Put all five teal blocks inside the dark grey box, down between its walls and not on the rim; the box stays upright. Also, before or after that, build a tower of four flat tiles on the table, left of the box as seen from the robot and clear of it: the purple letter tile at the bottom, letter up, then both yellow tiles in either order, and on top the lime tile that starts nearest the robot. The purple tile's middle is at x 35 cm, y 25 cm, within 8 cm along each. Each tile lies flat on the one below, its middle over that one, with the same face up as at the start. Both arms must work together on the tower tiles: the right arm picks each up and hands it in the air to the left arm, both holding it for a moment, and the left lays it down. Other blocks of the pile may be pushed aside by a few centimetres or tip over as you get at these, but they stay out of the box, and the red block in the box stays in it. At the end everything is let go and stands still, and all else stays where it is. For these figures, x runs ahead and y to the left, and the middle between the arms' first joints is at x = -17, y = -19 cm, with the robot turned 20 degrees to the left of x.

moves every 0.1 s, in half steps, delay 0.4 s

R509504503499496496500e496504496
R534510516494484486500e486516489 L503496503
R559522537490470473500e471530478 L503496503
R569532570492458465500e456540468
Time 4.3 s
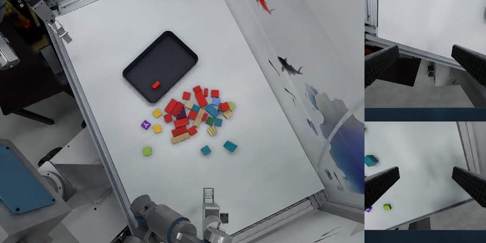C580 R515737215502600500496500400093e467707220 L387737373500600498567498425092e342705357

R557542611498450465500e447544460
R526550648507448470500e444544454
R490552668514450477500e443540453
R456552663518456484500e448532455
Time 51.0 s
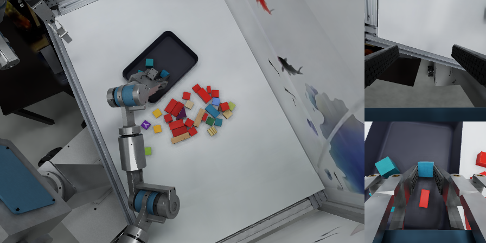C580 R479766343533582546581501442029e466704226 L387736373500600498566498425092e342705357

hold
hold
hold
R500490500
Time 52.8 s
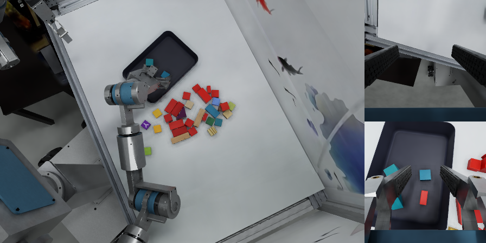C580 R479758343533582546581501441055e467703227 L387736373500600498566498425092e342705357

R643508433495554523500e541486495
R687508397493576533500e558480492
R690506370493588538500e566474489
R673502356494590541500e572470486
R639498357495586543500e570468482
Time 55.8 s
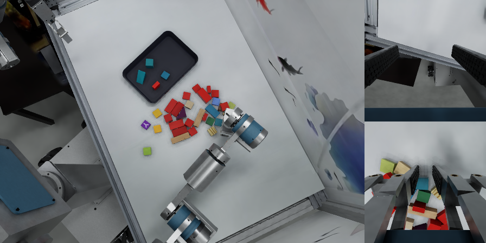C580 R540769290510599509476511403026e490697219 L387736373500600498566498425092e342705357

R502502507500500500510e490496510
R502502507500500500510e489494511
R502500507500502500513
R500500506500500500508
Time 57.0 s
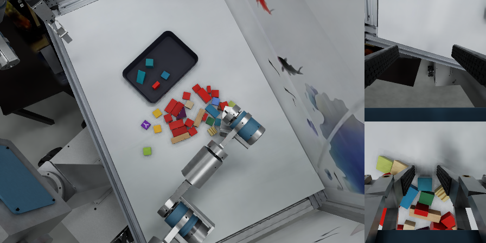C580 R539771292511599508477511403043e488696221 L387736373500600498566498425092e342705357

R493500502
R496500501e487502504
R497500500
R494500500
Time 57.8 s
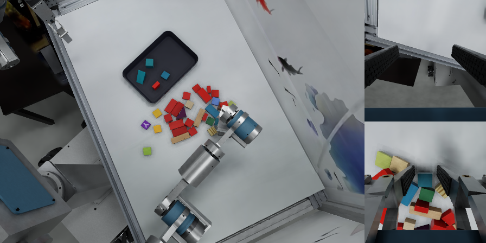C580 R537771293511599508476511403043e486697222 L387736373500600498566498425092e342705357

R494500503
R496500501
hold
hold
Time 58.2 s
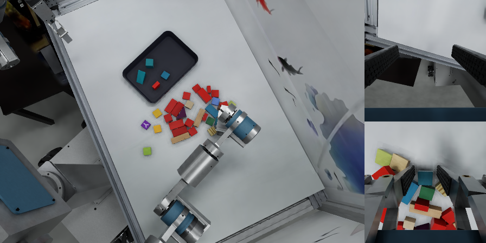C580 R536771293510599508476511403043e485697222 L387736373500600498566498425092e342705357

hold
hold
hold
R500498500
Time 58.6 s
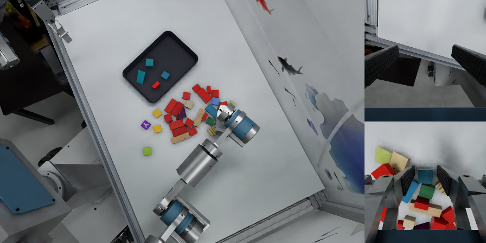C580 R535771293510599508477511403043e485697222 L387736373500600498566498425092e342705357

R499498501500500500460
R500498500500500500460
R500498500500500500470
R500500500500500500472
R500500500500500500472
R499500501500500500472
R499490501
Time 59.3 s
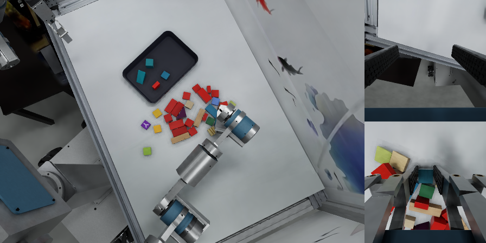C580 R535771293510599508476511403029e485697222 L387736373500600498566498425092e342705357

R500480500
R500476500
R500474500
R500476500
R500476500
R500476500
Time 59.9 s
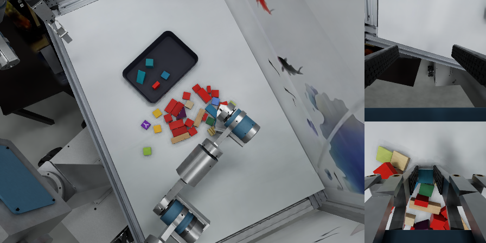C580 R535769293510599508476510403029e485697223 L387736373500600498566498425092e342705357

R500476500
R500476500
R501476501
R501476501
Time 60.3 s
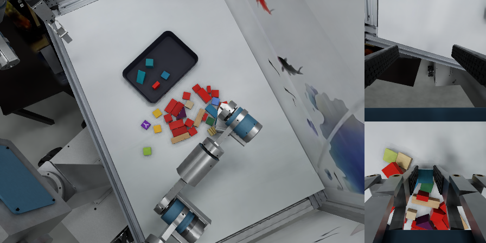C580 R535763293510599508476510403029e486695223 L387736373500600498566498425092e342705357

R499474501
R500484500
R500496500
hold
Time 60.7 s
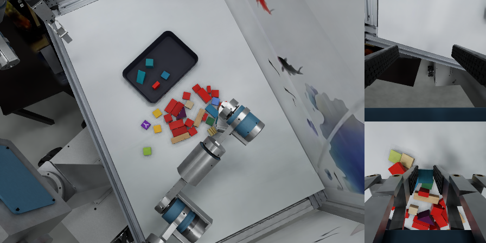C580 R535758293510599508476510403029e486693224 L387736373500600498566498425092e342705357

hold
R499500510500494497490e497502500
R495504534504478490490e490506502
R485506567508460483490e480514503
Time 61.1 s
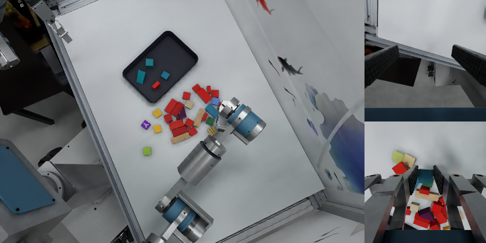C580 R535756293510599508476510403029e487693225 L387736373500600498566498425092e342705357

R467506597510444476490e472516506
R449504621511432469490e465520508
R426500637512422464490e460522506
R403496643512418464490e459522505
R380492640512418464490e459520505
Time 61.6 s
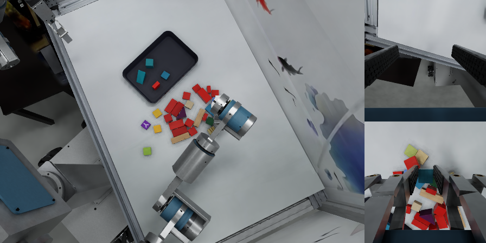C580 R533756306519597517505516401029e483695226 L387736373500600498566498425092e342705357

R365490631514422463490e460520503
R362490611514428466490e463520501
R373490588511440472490e469514500
R398490562508456480490e477508503
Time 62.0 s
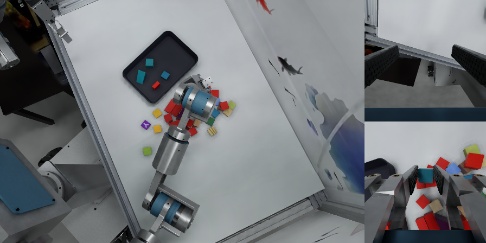C580 R514755336527588540565514425029e475699227 L387736373500600498566498425092e342705357

R434492536505474489490e486506500
R475498515503492497490e496504499
R494500503
hold
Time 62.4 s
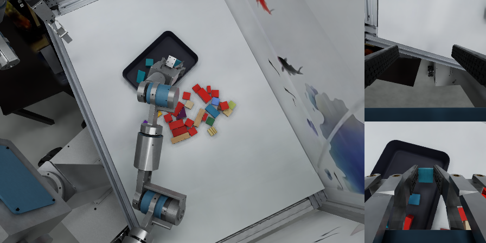C580 R488753355523578558593501462029e469702227 L387736373500600498566498425092e342705357

hold
hold
R500510500
R500520500
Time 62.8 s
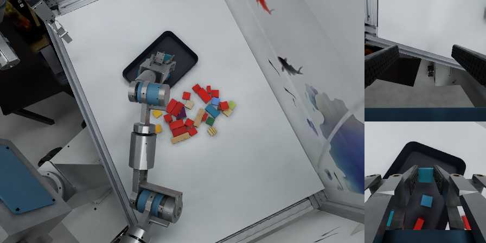C580 R484752357521577560594500466029e467703227 L387736373500600498566498425092e342705357

R500524500
R500524500
R499522499
R499522499
R500524500
R500524500
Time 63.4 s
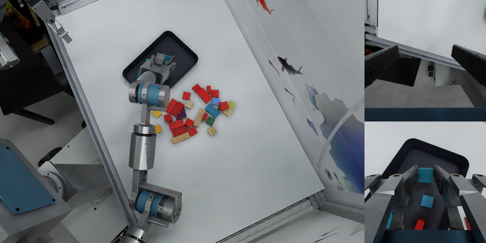C580 R483756358521577561594501466029e467703227 L387736373500600498566498425092e342705357

R500522500
R500520500
R500514500
R500512500e511500497
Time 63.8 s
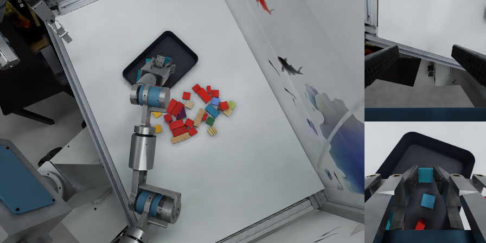C580 R483761358521577561594501466029e466705226 L387736373500600498566498425092e342705357

R500512500e511500497
R503506500500498500517
R500500500500500500517
R500500500500500500516
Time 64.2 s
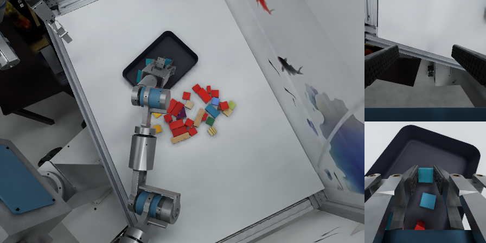C580 R482765357521577560594501466029e466705225 L387736373500600498566498425092e342705357

R500500500500500500505
hold
hold
hold
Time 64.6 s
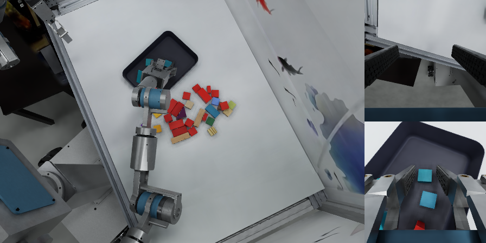C580 R483766357521577560594501467042e467705225 L387736373500600498566498425092e342705357

R500492500
R500482500
R500480500
R500478500
R500480500500500500515
R500482500500500500515
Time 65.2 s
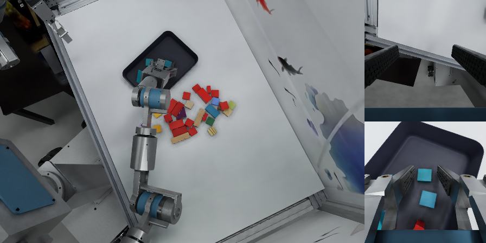C580 R483766357521577560594500467044e467705225 L387736373500600498566498425092e342705357

R501484501500500500528
R501484501500500500520
R500492500500500500512
hold
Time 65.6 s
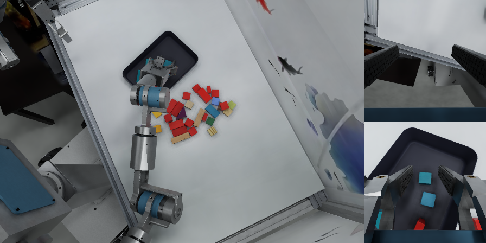C580 R483761357521577560594500467057e468704226 L387736373500600498566498425092e342705357

hold
hold
R517502488497504500500e504500499
R562508457489514503500e517496497
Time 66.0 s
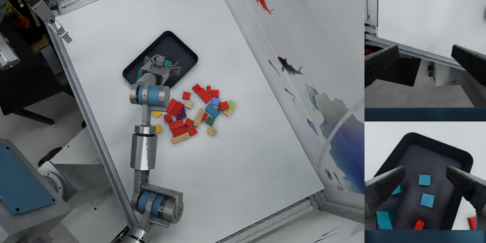C580 R483759357521577560594500467076e468704226 L387736373500600498566498425092e342705357

R612514414477526509500e534490494
R644510378470534513500e547486492
R645504354469538517500e552482489
R629498344471540522500e555482486
R600490354473536522500e549480487
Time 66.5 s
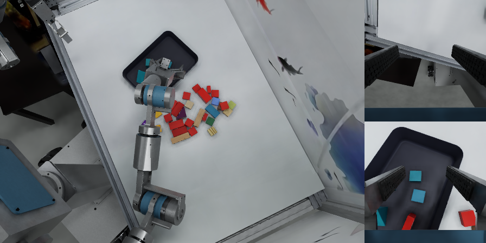C580 R495760348524583551591500458076e472703225 L387736373500600498566498425092e342705357

R568486382479526519500e539482491
R539488426487516513500e524490493
R514496472496506504500e510496496
R503498494
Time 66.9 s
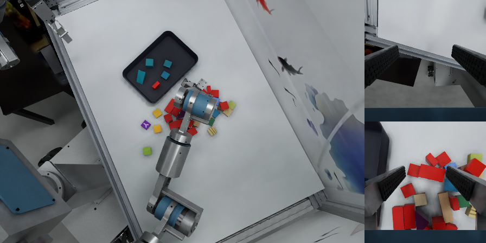C580 R522760316521595525576500434076e482699223 L387736373500600498566498425092e342705357

hold
hold
hold
hold
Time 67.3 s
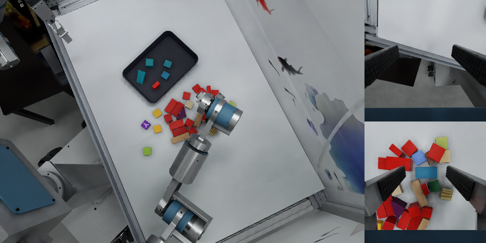C580 R528758307518597519570500429076e486697222 L387736373500600498566498425092e342705357

R500502497500500500479
R497502494500500500479
R496502493500498500465
R497502492500498500479
R498508493500498500478
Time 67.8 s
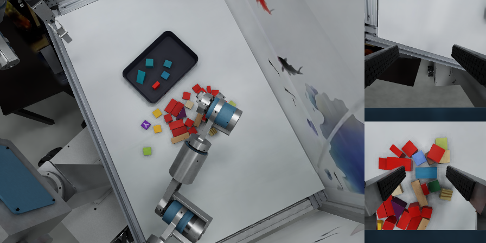C580 R527758307518597519570501429072e486698222 L387736373500600498566498425092e342705357

R499514496500498500490
R497518497500500500494e484510502
R499520499e483508503
R499516499
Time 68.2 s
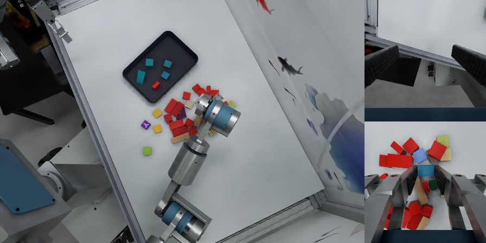C580 R526759306518597519571501430029e485699221 L387736373500600498566498425092e342705357

R500514500
R501516499
R500514500
R500510500
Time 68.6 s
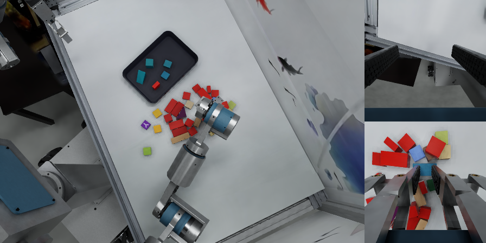C580 R527763305518597519571500430022e484701220 L387736373500600498566498425092e342705357

R500510500
R500512500
R500510500
R501508499
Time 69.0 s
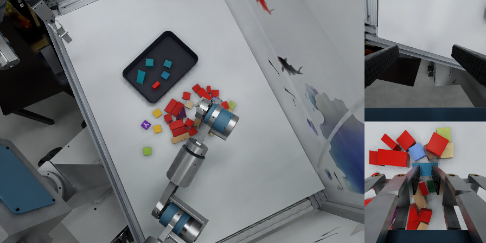C580 R527765305518597519571501430022e483702220 L387736373500600498566498425092e342705357

R500506497
R500506500500500500512e490502504
R500506500500500500512e489500506
R500504500500500500509
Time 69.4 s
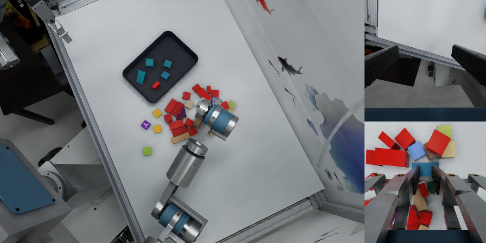C580 R527767305518597519571501430022e483702219 L387736373500600498566498425092e342705357

R500504500500500500524
R500506500500500500523
R500506500500500500514
R501504499500500500523
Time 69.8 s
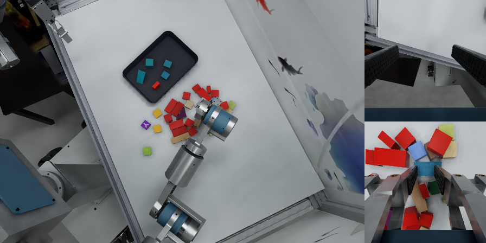C580 R526768306518596520571501430033e482703220 L387736373500600498566498425092e342705357

R501504499500500500521
R500506500500500500514
R501506501
R501504501
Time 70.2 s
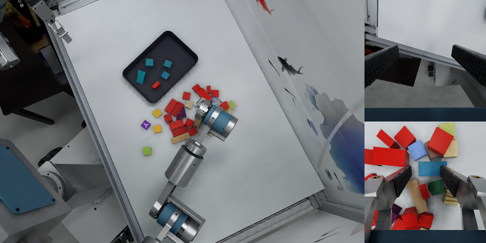C580 R526769306517596520571501430062e481703220 L387736373500600498566498425092e342705357

R501504501500500500516
R500504500500500500516
R501504499500500500511
R501504501
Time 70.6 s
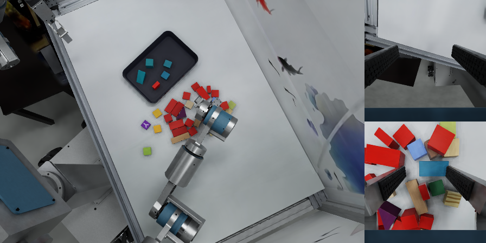C580 R526770306517597519571501430075e481703219 L387736373500600498566498425092e342705357

R501504501
hold
hold
hold
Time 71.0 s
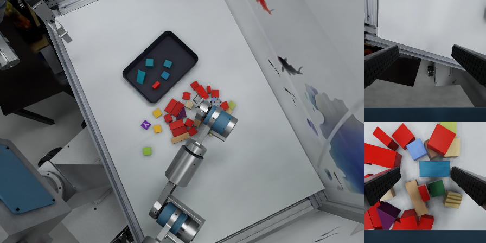C580 R527771306517597519571501430090e481703219 L387736373500600498566498425092e342705357

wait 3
R504498496500500500495
R508498491500500500495
R510496490500500500489
R510496490500500500492
R510496490500500500488
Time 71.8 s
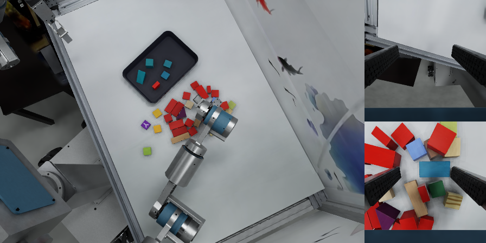C580 R527771306517597519571501430090e481703219 L387736373500600498566498425092e342705357

R510498490499500501493
R504504496
R500514497
R503508503
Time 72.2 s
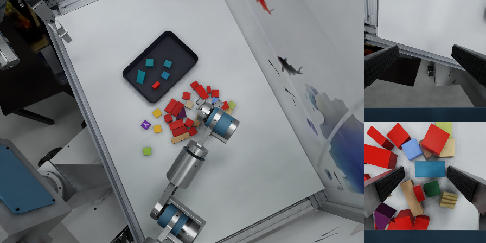C580 R529771304518597519572500431076e482704218 L387736373500600498566498425092e342705357

R504500507
R503498506501500499460
R501498501501500499460
R500500500500500500460
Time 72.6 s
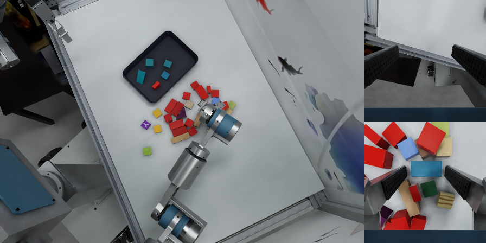C580 R529772303517597518572500430071e483704218 L387736373500600498566498425092e342705357

R500500500500500500460
R500498500500500500460
R500500500500500500460
R500490500
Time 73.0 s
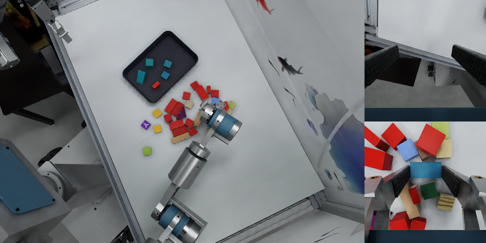C580 R530772304518597519572501430057e483703218 L387736373500600498566498425092e342705357

R500478500
R500474500e495492511
R500474500
R499476499
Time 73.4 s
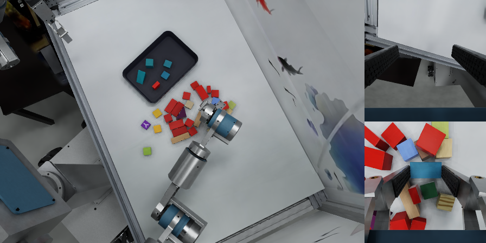C580 R530772303518597519572500431057e483703218 L387736373500600498566498425092e342705357

R499474499
R500474500
R500474500
R500474500
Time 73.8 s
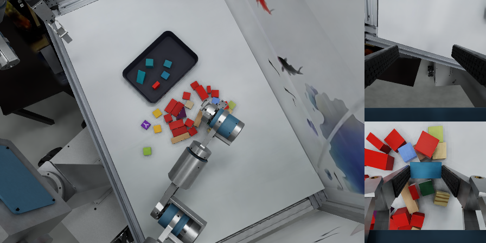C580 R530766303518597519571501430057e483702219 L387736373500600498566498425092e342705357

R500474500
R500474500
R500474500
R500484500
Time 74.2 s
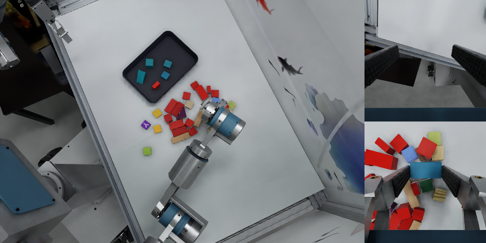C580 R530761302518597518572500430057e484701220 L387736373500600498566498425092e342705357

R500494500
hold
hold
hold
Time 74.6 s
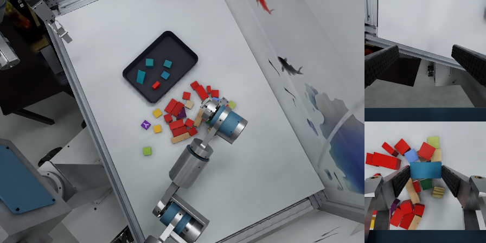C580 R530757302518597519572500430057e484699221 L387736373500600498566498425092e342705357

hold
R497502511501498499490e497498503
R488506541506494494490e490500507
R473510582513486487490e480502512
R454512619517480483490e471504516
R436510641522476480490e465502519
R416506653527472481490e461506518
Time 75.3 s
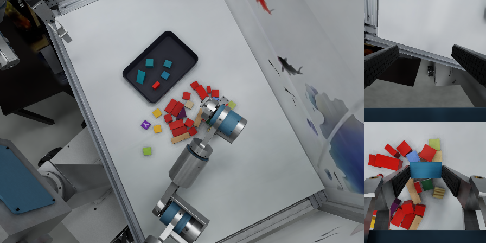C580 R530757306519596521573500432057e483699222 L387736373500600498566498425092e342705357

R399502653528470483490e459506516
R389496643529472484490e461506515
R387490625530474487490e463506512
R400490600525478491490e469504509
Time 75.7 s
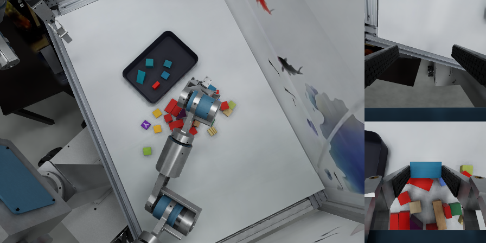C580 R520758331526589537582499443057e478700225 L387736373500600498566498425092e342705357

R419492572518484493490e477500509
R450494540510490496490e486500506
R480498514504496499490e493500502
R497498503
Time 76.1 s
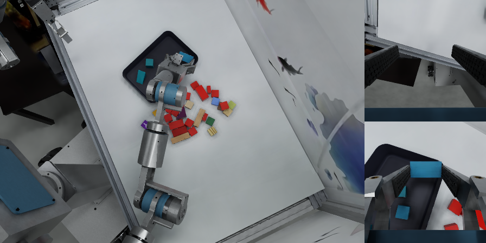C580 R495756362525574562593500462057e470700228 L387736373500600498566498425092e342705357

hold
hold
hold
R500510500
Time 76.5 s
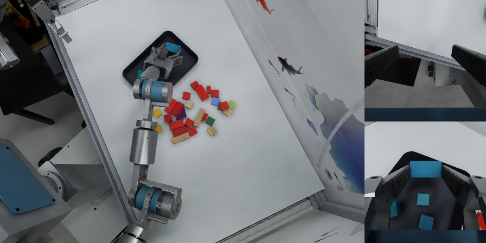C580 R487756367524571566594500466057e467700229 L387736373500600498566498425092e342705357

R500520500
R500524500
R500524500
R500524500
R500524500
R500524500
